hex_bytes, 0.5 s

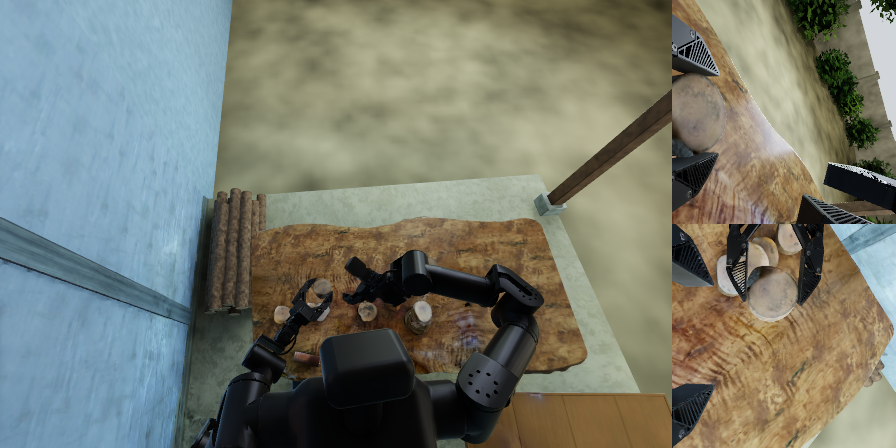R 60 1095 298, -39 88 29, 59 -1 81, 85. L -44 1161 312, 52 31 79, 75 27 -60, 70. Camera 1310, 0 90 44, 100 0 0

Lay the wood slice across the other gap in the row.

3437CD9B58B345761000235B6C542966F82455C7B0
